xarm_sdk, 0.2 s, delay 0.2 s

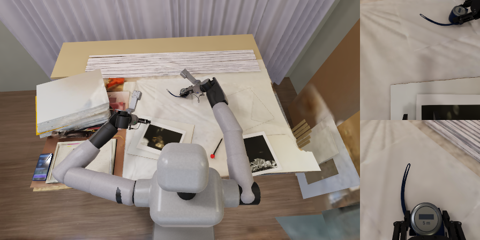R 706 3 35, 43 51 -75, 76 -64 0, 57. L 448 241 78, 45 -24 -86, -28 -95 12, 47. Camera -149 19 1083, 52 1 -86, 1 -100 -1
right.set_servo_cartesian([706.1, 3.4, 34.6, -179.8, -41.7, 49.8])
right.set_gripper_position(689)
left.set_servo_cartesian([448.2, 240.7, 78.3, 172.2, -29.7, -12.4])
left.set_gripper_position(566)

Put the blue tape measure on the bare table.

right.set_servo_cartesian([706.0, 3.5, 32.7, -180.0, -41.7, 49.9])
right.set_gripper_position(614)
left.set_servo_cartesian([448.1, 240.7, 78.2, 172.1, -29.7, -12.4])
